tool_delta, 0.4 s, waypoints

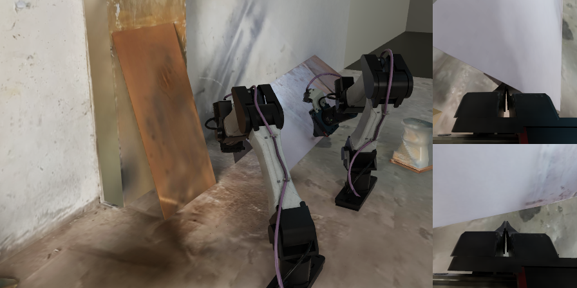R 333 552 1399, -48 52 71, 66 -32 68, 0. L 60 588 1355, 22 42 88, 97 -11 -20, 0. Camera 631, -1 39 92, 100 1 0

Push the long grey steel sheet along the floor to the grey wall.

R489527522484515537500 L511489496526503498500
